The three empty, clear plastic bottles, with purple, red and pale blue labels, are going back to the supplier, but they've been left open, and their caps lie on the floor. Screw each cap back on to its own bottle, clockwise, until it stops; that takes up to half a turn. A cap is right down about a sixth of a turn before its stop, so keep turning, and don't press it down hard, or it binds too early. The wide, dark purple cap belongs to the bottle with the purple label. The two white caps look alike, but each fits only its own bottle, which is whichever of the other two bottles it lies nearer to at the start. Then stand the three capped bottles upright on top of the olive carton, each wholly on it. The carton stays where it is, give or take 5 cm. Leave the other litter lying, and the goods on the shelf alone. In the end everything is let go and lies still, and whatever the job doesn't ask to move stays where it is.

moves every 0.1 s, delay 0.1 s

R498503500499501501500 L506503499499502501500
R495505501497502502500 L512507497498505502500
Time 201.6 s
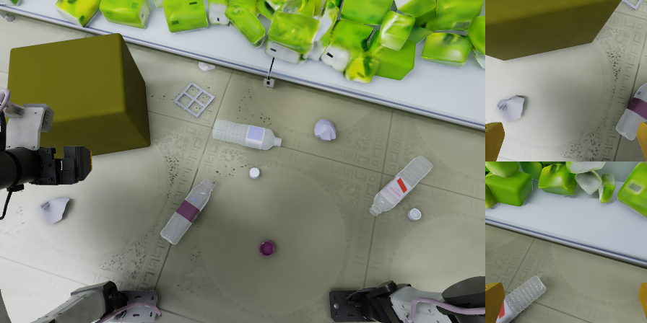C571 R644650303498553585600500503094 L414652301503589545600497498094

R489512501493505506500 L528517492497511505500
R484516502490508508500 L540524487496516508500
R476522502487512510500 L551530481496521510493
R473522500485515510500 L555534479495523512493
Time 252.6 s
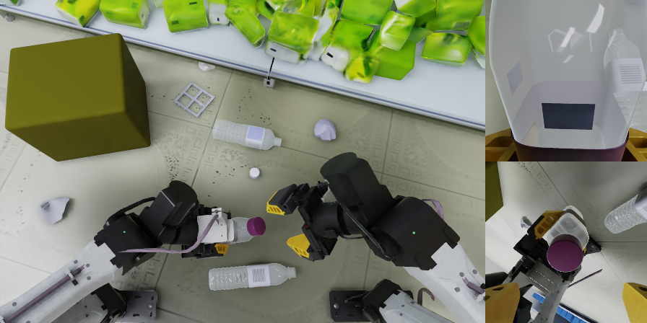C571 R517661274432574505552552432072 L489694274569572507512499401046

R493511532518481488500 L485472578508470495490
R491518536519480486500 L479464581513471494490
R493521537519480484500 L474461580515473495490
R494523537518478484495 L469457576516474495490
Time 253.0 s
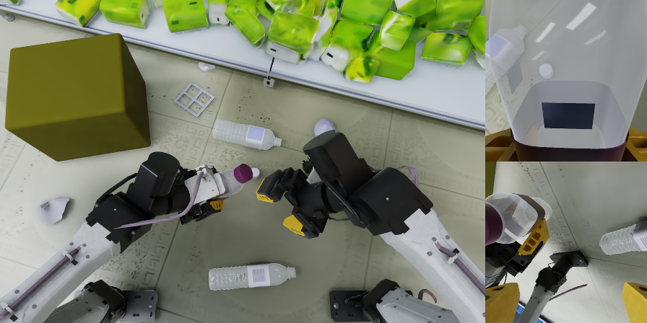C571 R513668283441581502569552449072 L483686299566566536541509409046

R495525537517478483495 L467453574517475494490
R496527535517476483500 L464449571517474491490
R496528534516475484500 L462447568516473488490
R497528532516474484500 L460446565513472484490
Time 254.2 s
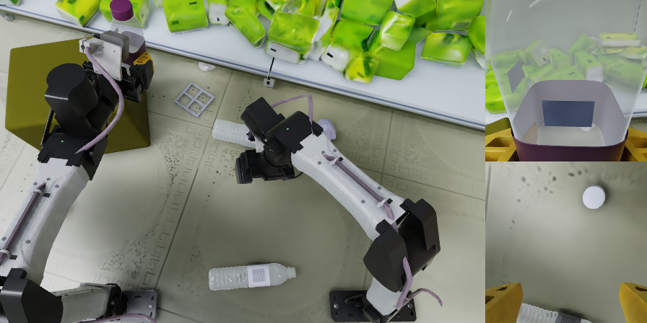C571 R507699307479598497595522521067 L441642360524516596597506475046

R500529522507473487500 L419480534508475494490
R501529521506473487500 L416489526507476495490
R501528521505474488500 L415495520507476496490
R501525518505476489500 L423503513506479496490
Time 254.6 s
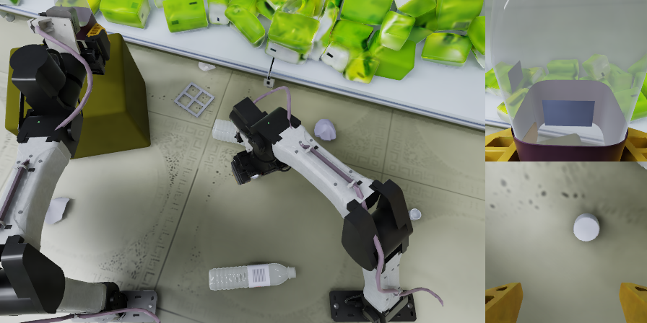C571 R506709313489599497589511544067 L414641371500509600600503500046

R501521516504478490500 L431507508505481496490
R501514513504482492500 L450513504504486496490
R500509511504486494500 L465518501503490497490
R501505508503491495500 L481524500501494497490
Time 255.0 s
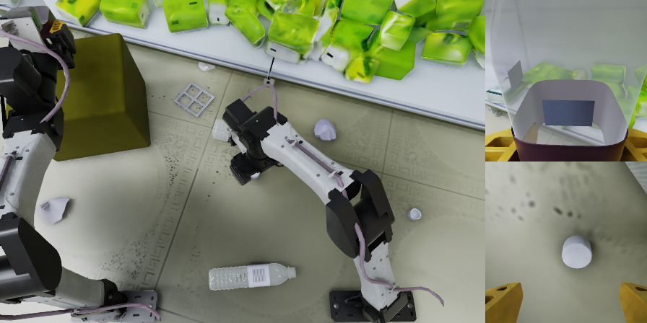C571 R507715315496600497581505559067 L396642373484502599599501516046

R501502506503494496500 L489531500498496497490
R500502505502496497500 L493529500498497498490
R500502504502496497500 L493523499498497498490
R500501503501497497500 L494516499499497498490
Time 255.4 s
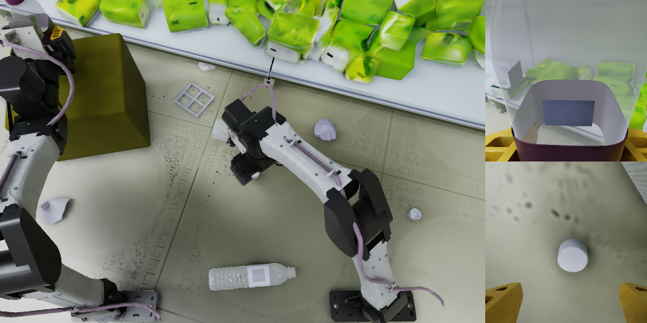C571 R507715316497600498579504561067 L395649373482504598598500518046

R500501503501497497500 L494512499499498498490
R500502503501498498500 L495510499
R501502502 L495510499
L495510499
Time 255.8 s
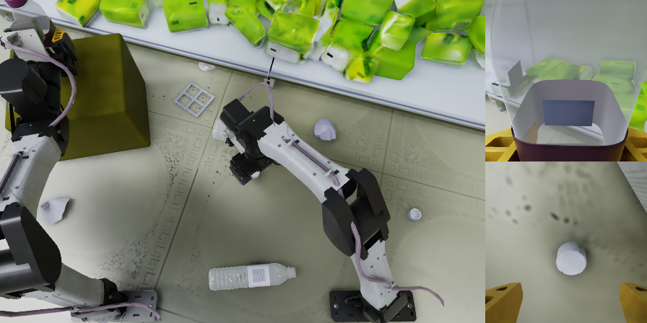C571 R507716317499600499578502563067 L395650373482504598598500518046

L495510499
L495508499
L496504499
L497501500
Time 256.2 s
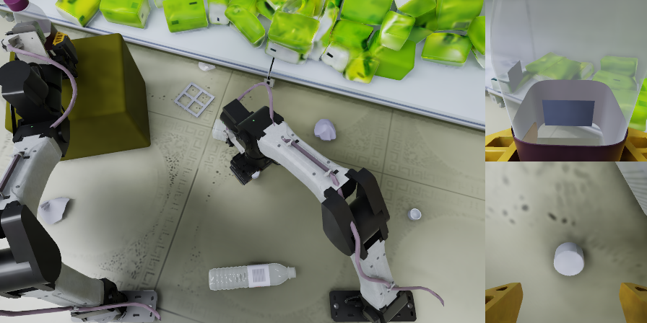C571 R507716317499600499578501563067 L394652373481505598598499519046

hold
hold
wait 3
L500502500
L500505500
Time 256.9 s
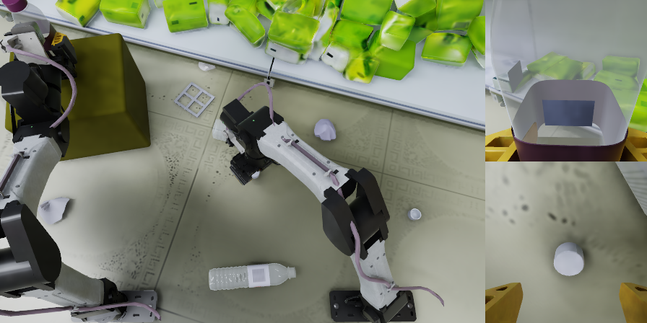C571 R507716317499600499578501563067 L394652373481505598598499519046

L500505500500500500540
L500505500499500500540
L500503500499500500533
L500503500500500500506
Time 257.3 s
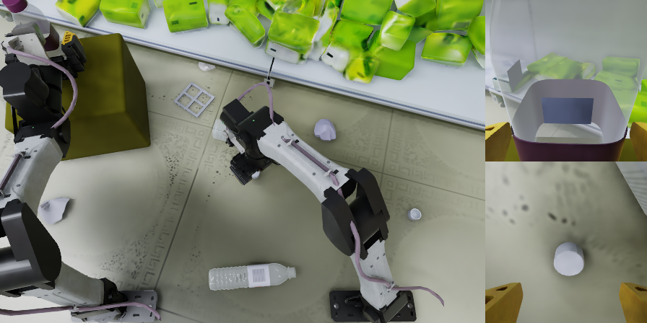C571 R507716317499600499578501563067 L394653373481504598598499519087

L500503500
L500503500
L500503500
hold
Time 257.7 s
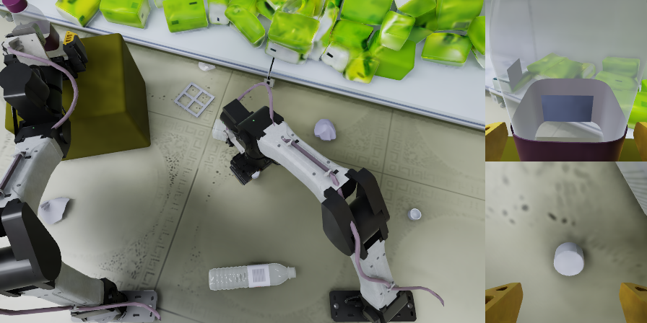C571 R507716317499600499578501563067 L394653373481504598598499519089

R499502500 L501498495
R499504500 L502493491498500500500
R499511500 L505482478497500500500
R500518500 L508465466497500500500
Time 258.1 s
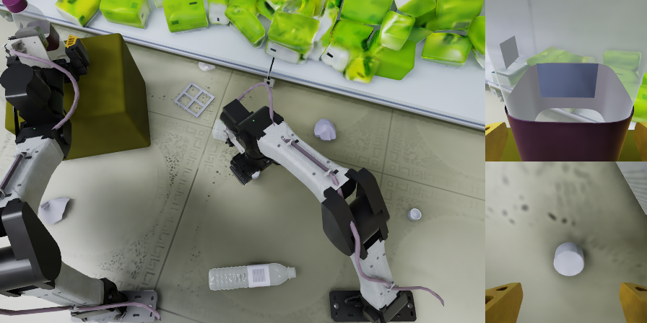C571 R507716317499600499578501563067 L394658371481512597598498520089

R500524499 L514451455497501503500
R503528495 L520447451496503506500
R504525493497500497500 L531465457490509514500
R504520493498500498500 L540483466484515521500
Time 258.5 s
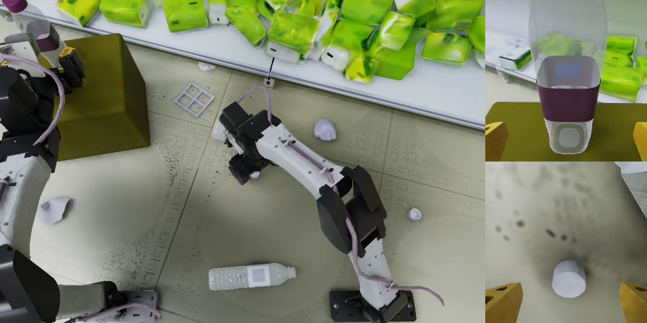C571 R506722318498600500578501563067 L398649356481524595598502519089

R503514495 L550494479481522526500
R504509494 L555491487481528529500
R503507494 L558480490484533528500
R503507495 L560479492485536525500
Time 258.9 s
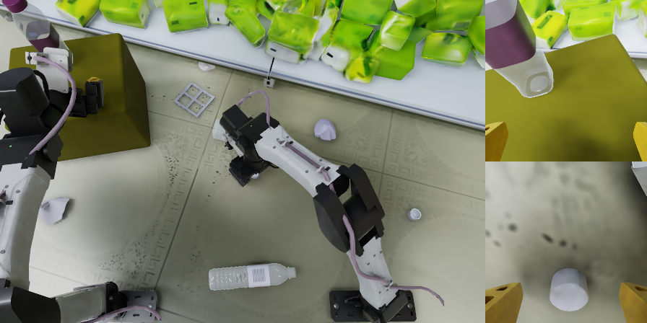C571 R506724318498600500578501563067 L412657347494552585596525491089

R503506495 L561488491485538523500
R503506495 L563497489484539522500
R503504496 L564500483486542522500
R501501498 L564499480488544522500
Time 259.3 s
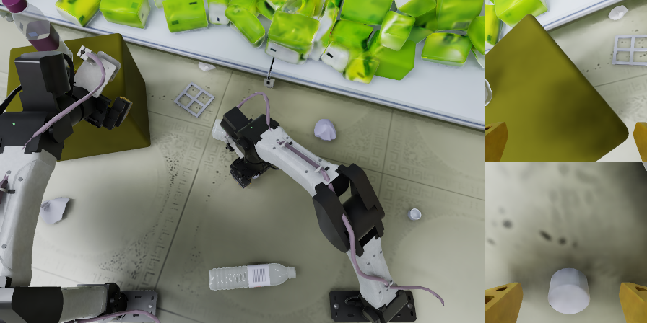C571 R507725317499600499578501563067 L430661341509575566579535450089

L562499475490547521500
L561500474491549520500
L559501472491550518500
L558502471491551516500
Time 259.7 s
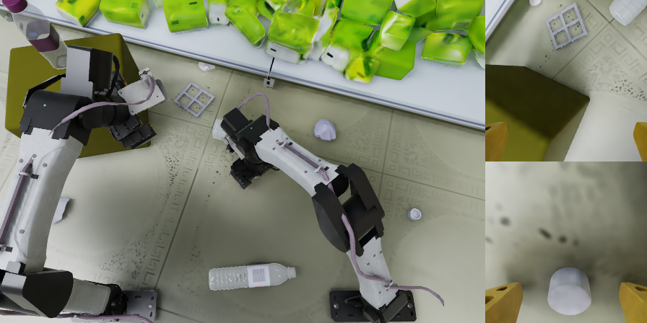C571 R507726316499600498578501563067 L448667330516590541539533414089

L553501472492548512500
L549501474493545508500
L537497481497536504500
L529494487499527501500
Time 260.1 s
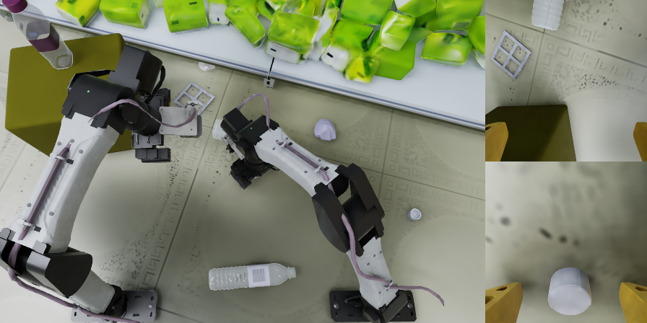C571 R507726316499600498578501563067 L461671321516597520495521402089

L519491493501518499500
L514489496502511497500
L511489497502508496500
L511489497502506496500
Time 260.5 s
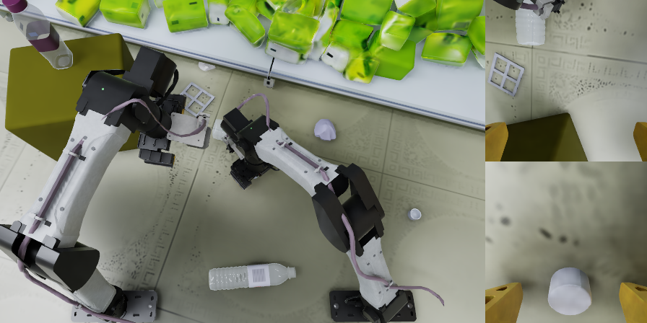C571 R507726316499600498578501563067 L463671320516597517484520403089

L511489497502505496500
L510489497502505496500
L509491497501504496500
L506494498501503498500
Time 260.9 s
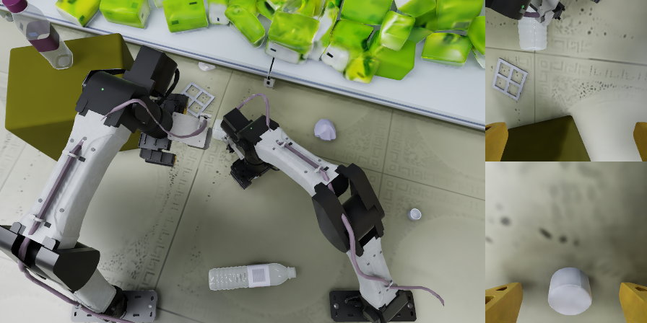C571 R507726316499600498578501563067 L464670320519597517481521404089

L503496499
L501498499
hold
hold
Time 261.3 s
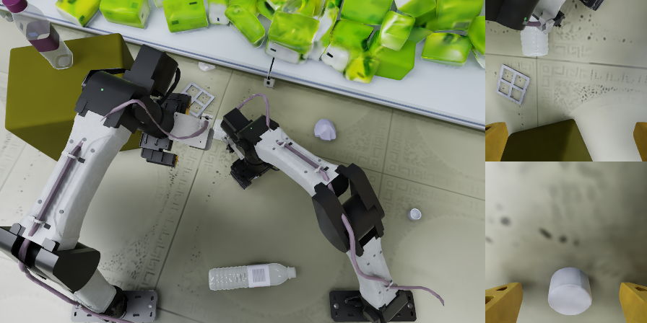C571 R507726316499600498578501563067 L465669319520596517480522404089

hold
R500499500500500500460
R500499500500500500460
R500499500500500500467
R500499500500500500485
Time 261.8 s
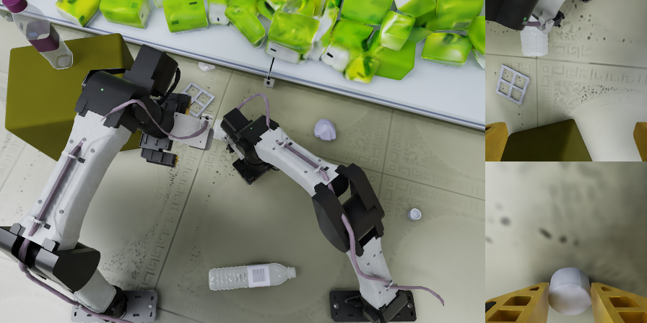C571 R507726316500600498578501563027 L465669319520596517480522404089

R500499500500500500487
R500499500500500500488
R500499500500500500488
R499495501
R498491503501500501490
R497476503502496503490 L499500503500498499500
R497462503503491506490 L499502505499497498500
R499445497505478512490 L499506512498494497500
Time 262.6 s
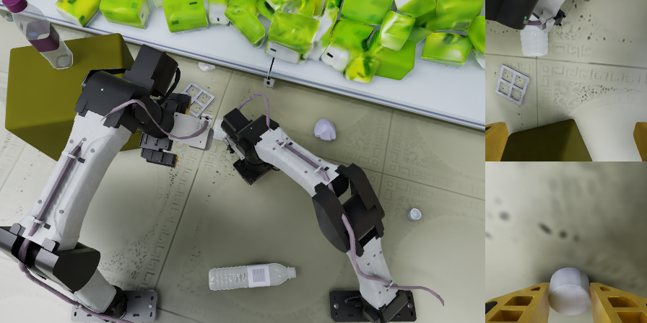C571 R508724315500600497577501564026 L465669319520596517480522405089

R500433492507466517490 L501510518497492496500
R504434477508452519490 L505518525497492497500
R508443468509444518490 L510527528496493498500
R505452461512439516490 L520532525497496501500
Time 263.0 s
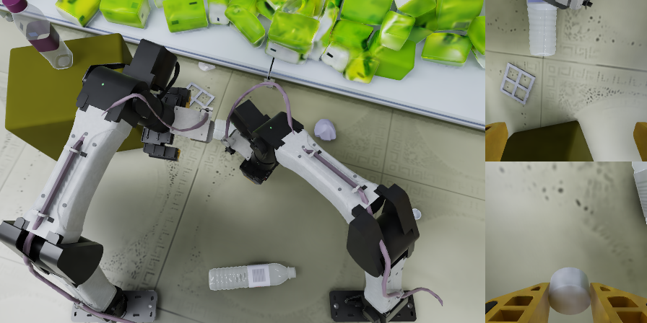C571 R509701309483599504547504588026 L467671325522596519484522404089

R499453458515438516490 L528534523499499503500
R497452454519440516490 L536535519500501504500
R496451451521442518490 L540537516501502504500
R497456449524443518490 L538537515500501503500
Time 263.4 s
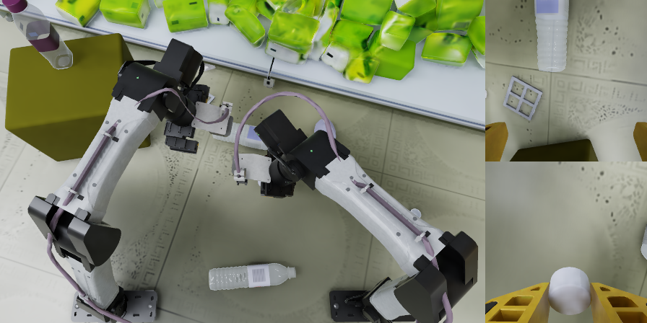C571 R512685295465593508492489599026 L478680331521596519481523405089

R500461450526444518490 L534536513
R502468451529444517490 L531534513
R503471452532443516490 L530533512499497501500
R502475455532447514490 L528531511499497500500
